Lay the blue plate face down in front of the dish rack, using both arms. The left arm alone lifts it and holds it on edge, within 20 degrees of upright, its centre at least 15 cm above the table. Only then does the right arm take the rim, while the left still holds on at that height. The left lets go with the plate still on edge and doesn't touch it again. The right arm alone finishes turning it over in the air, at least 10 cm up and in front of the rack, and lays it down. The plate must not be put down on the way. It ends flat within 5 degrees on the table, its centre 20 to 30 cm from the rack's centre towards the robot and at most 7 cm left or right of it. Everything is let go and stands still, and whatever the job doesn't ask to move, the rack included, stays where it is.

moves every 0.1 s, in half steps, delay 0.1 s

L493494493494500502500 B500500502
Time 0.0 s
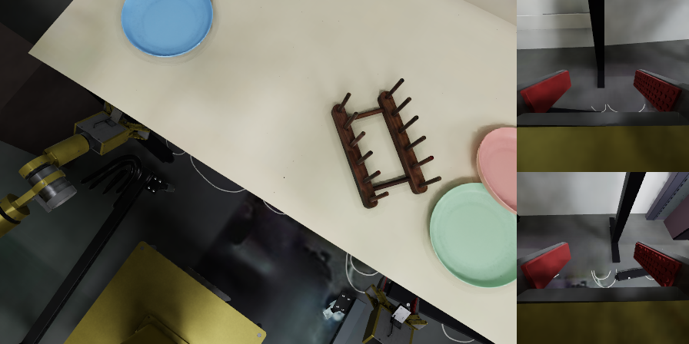C578 R591749228545566560582496442085e512695109 L415752349541567562582502443084e330695235 E500541

R495498503 L484490487488500504500
R495498503 L471486472476502504493
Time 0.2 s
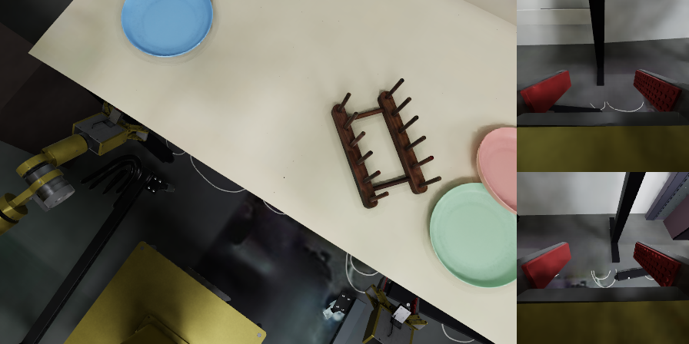C578 R591749228545566560582496442085e512695110 L414752347541570559582500443084e329695237 E500541

L458484456466504507493
L447472444457504508488
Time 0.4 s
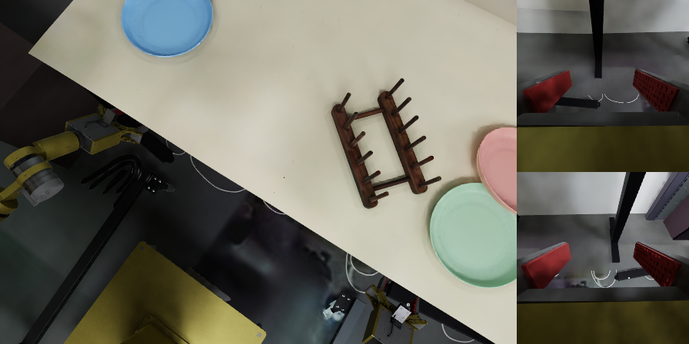C578 R591749228545566560582496443085e512695110 L410751342540577550582495443080e326694241 E500541

L439464433448504509494
L442436438450504505490
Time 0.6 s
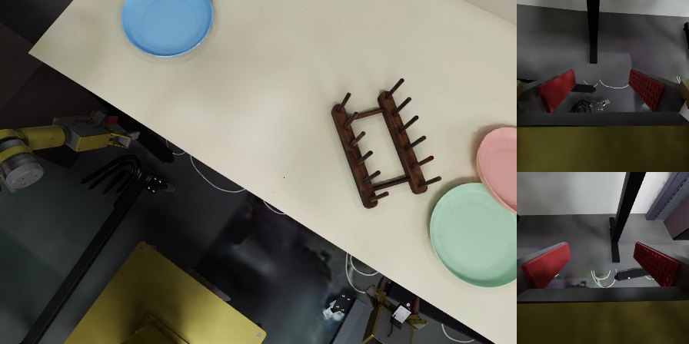C578 R591749228545566560582496443085e512695110 L404748333538587533581486443072e323691249 E500541

L446414443452504504494
L456398457460502501490
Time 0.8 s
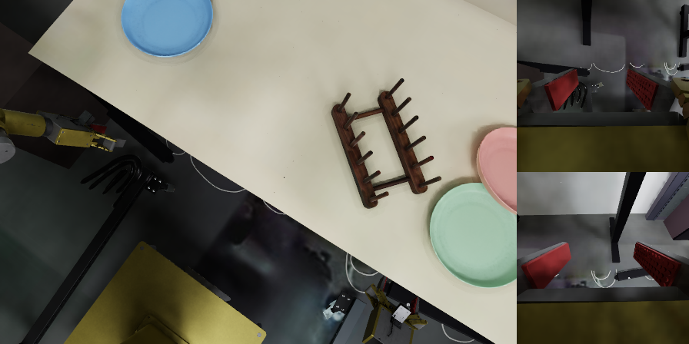C578 R591749228545566560582496443085e512695110 L397741325536592513580477445066e322688258 E500541

L464388472468500500495
L471382486474496498491
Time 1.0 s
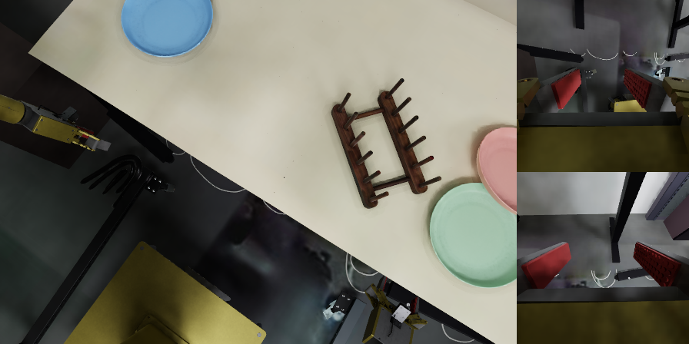C578 R591749228545566560582496443085e512695110 L393730319536593499580469449060e323684267 E500541

L478378496479492498495e539460568
L486376507484490499491e548456566
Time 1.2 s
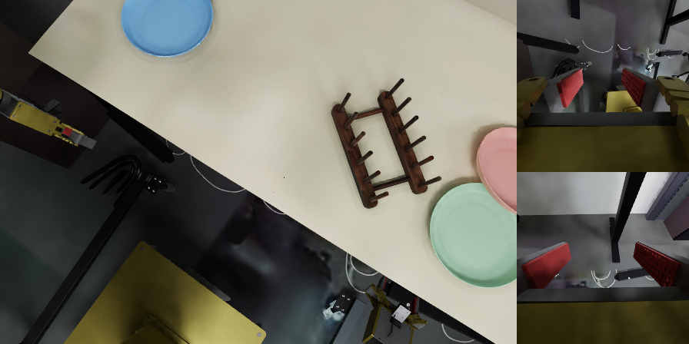C578 R591749228545566560582496443085e512695110 L389717317536593490581464453054e325679275 E500541

L492374517491486497495
L500376529495480496491
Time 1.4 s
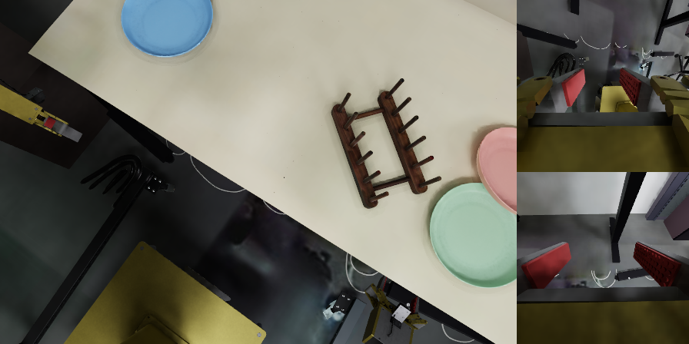C578 R591749228545566560582496443085e512695110 L388704317537592486583461459049e330675282 E500541

L509378538495476496495
L523384547497470495491
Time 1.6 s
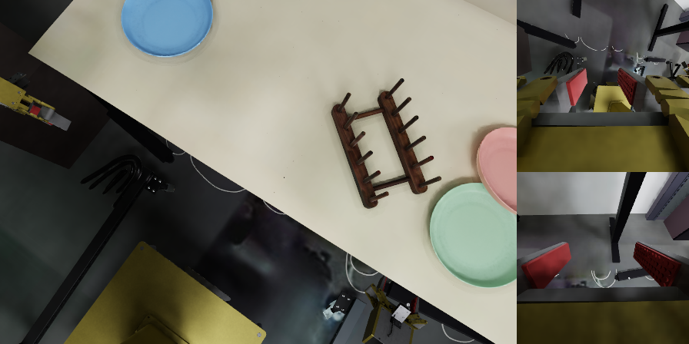C578 R591749228545566560582496443085e512695110 L388691320539591487585459467043e335668288 E500541

L534386557501466494495
L545396562502464492491e521430549
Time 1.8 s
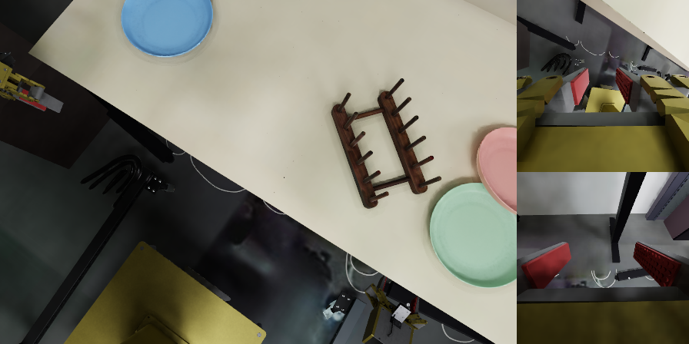C578 R591749228545566560582496443085e512695110 L390679325542590491588457479038e339661295 E500541

L554406567500460490495e518434541
L557424575500458493495
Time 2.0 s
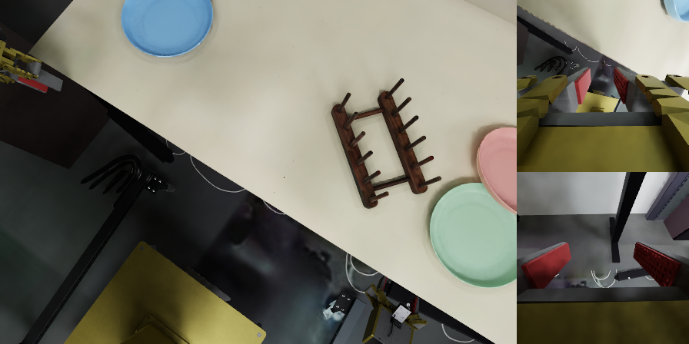C578 R591749228545566560582496443085e512695110 L396668332546589497589454492032e343654299 E500541

L567432583499458491500
L567454590500460493500
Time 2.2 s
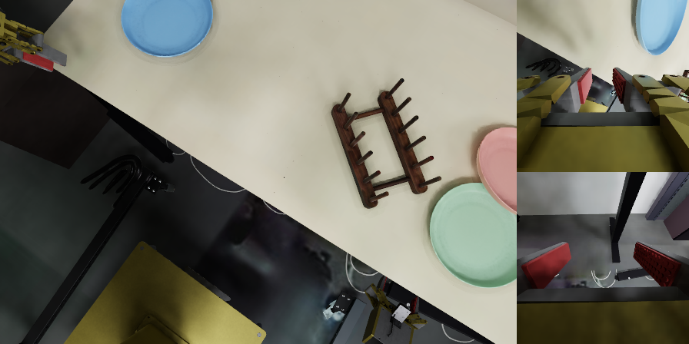C578 R591749228545566560582496443085e512695110 L403660341548587505587452507030e346648302 E500541

L567474597501462494500
L556506578501472497500
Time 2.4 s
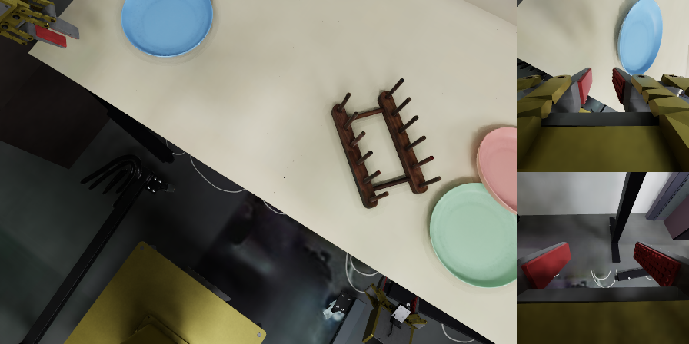C578 R591749228545566560582496443085e512695110 L411656351549586512584449520030e350644304 E500541

L544530557502482499500
L529532531500492500500
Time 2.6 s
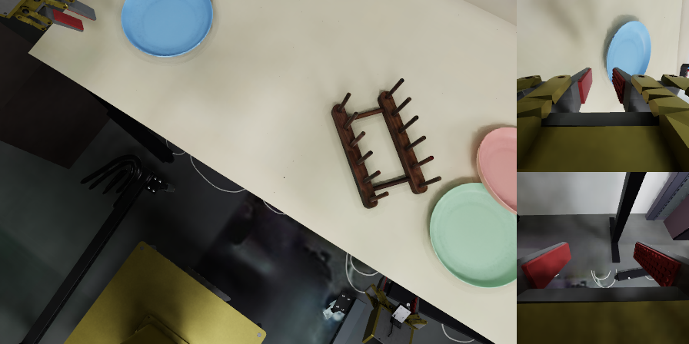C578 R591749228545566560582496443085e512695110 L416656357550585517581448526030e352642304 E500541

L515528511
L505514507
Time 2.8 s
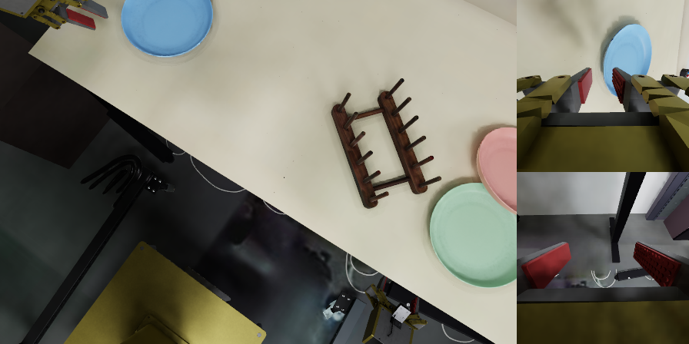C578 R591749228545566560582496443085e512695110 L420660361549585518580448529030e353643304 E500541

hold
hold
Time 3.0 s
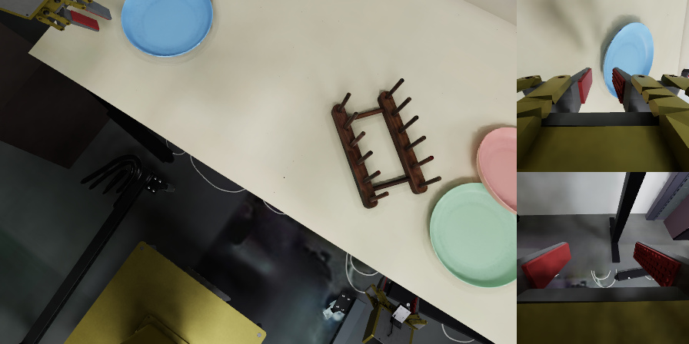C578 R591749228545566560582496443085e512695110 L421662361549585518580448529030e354644303 E500541

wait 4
L507508500
L516514501
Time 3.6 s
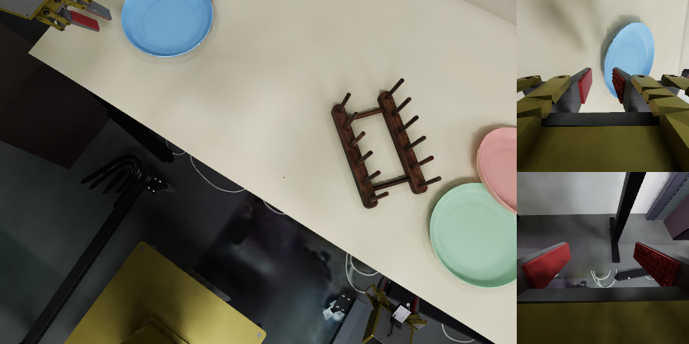C578 R591749228545566560582496443085e512695110 L421662361549585518580448529030e354644303 E500541

L527528503
L535540505
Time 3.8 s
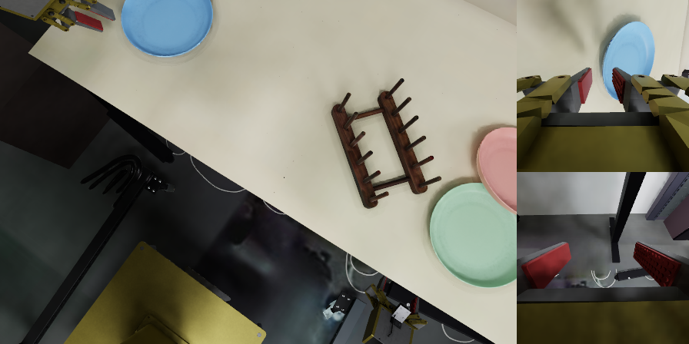C578 R591749228545566560582496443085e512695110 L423664362549585519580448529030e354645303 E500541

L529542504
L522538504
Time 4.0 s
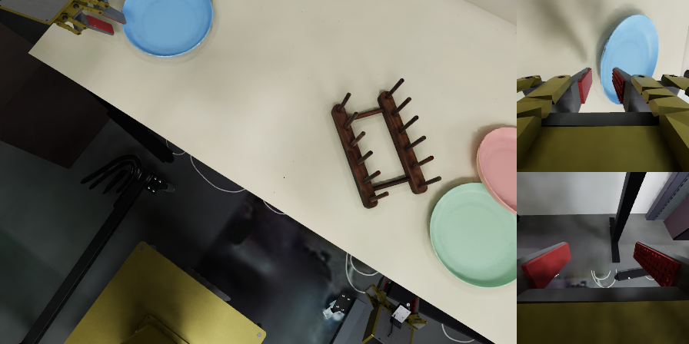C578 R591749228545566560582496443085e512695110 L426668363549585519580448529030e355647302 E500541

L517528503
L511522502
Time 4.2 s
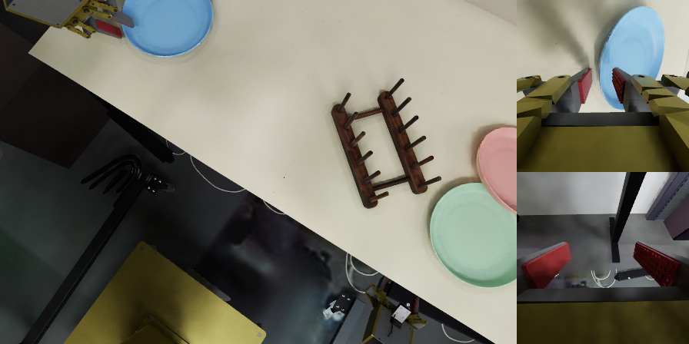C578 R591749228545566560582496443085e512695110 L429672363549585519580448529030e356648301 E500541

L507512503499500498471
L503504501499500498471
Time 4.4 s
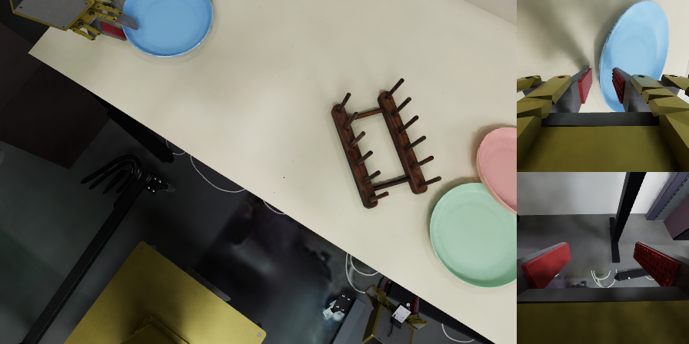C578 R591749228545566560582496443085e512695110 L430674364549585518580448529023e356649300 E500541

L500500500500500500483
hold
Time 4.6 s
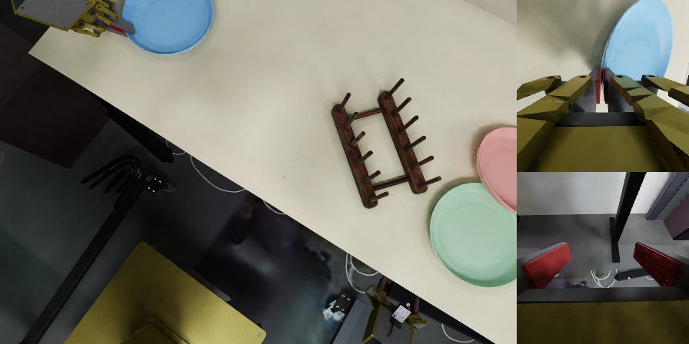C578 R591749228545566560582496443085e512695110 L430674364549585518580447529003e356649300 E500541

hold
hold
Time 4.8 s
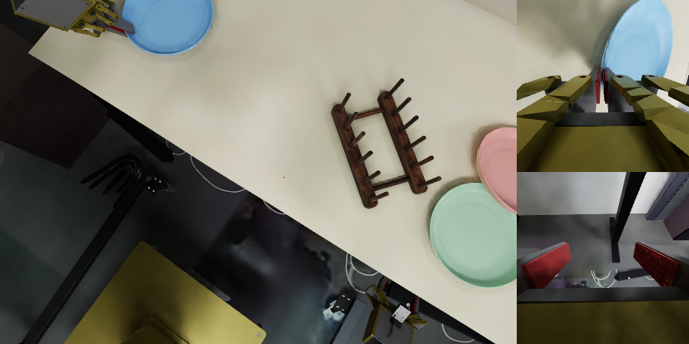C578 R591749228545566560582496443085e512695110 L430674364549585518580448529003e356649300 E500541

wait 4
R493496505506502505500 L500490500
R484494509512504511500 L498480501
R467488515525508519495e506496467 L506458498502502499497
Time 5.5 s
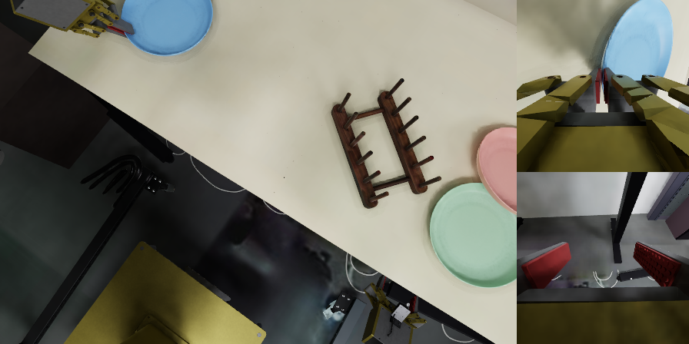C578 R590748229544565562582500442085e512695109 L430674363549585518580448529003e356648301 E500541

R454482522536510528495e501496456 L511442495503504498497
R439476520540510538493 L542442483517520493497
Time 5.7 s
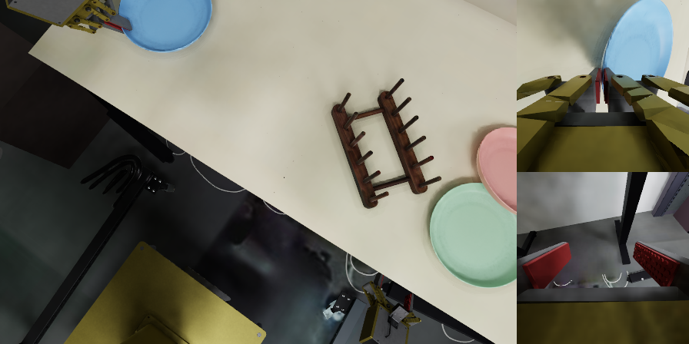C578 R586746232541561568579515440082e512694106 L430669363549585518580447529003e357646301 E500541

R430466521548514545500 L572446470528536488497
R426460519548512549495 L581450459531540486497
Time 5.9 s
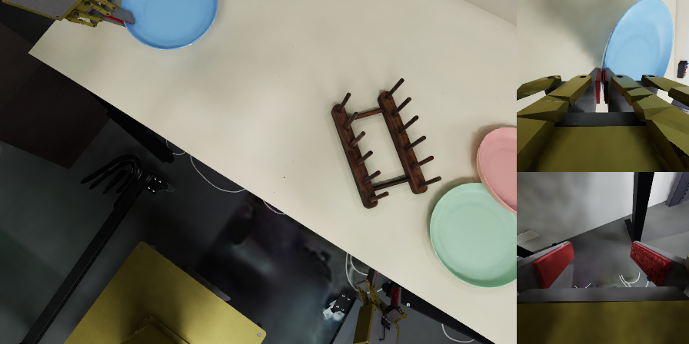C578 R580744234536557574574531441078e510694103 L434663362553583520580444520003e358645302 E500541

R424458513545510552500e488490450 L583454455534542486497
R426454509543508553493 L583458451536542485497
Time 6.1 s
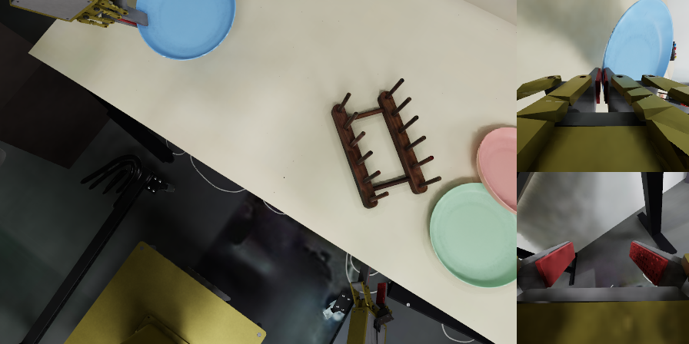C578 R570738237528545585559561448075e506694097 L445656357562576521578437495003e359647300 E500541

R425452508544504554500 L582462446536540485497
R429446505543504555494 L581462445536540485497
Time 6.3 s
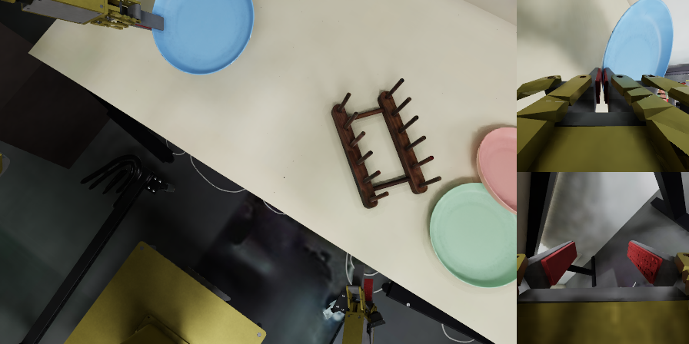C578 R562732239523534591543580459071e506692091 L454651351570569521571435473003e360649299 E500541

R429446503538502556500 L579462441536540485497
R433442502540500558495 L576464438536538485497
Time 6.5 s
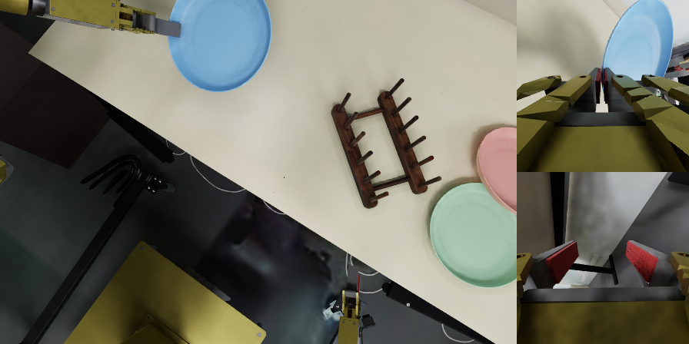C578 R554725240518523596523594473067e509690086 L463647345577561518562437453003e361652297 E500541

R437440500538498559500 L577464435538538484497
R440438500537496557494 L575464432538536484497
